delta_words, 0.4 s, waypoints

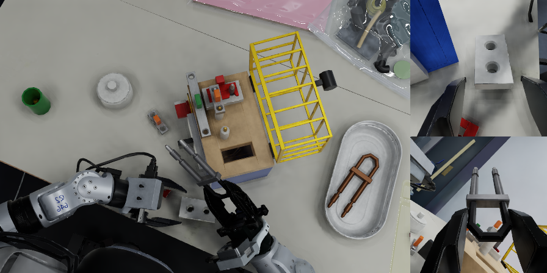R 21 790 121, -57 -50 65, 74 -65 14, 37. L -49 902 108, 88 46 -14, -15 0 -99, 52. Camera 940, 0 97 26, 100 0 0

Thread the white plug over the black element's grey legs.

R right 0 tipaway 0 close 37 L right 9 down 7 near 2 tipaway 0 open 1
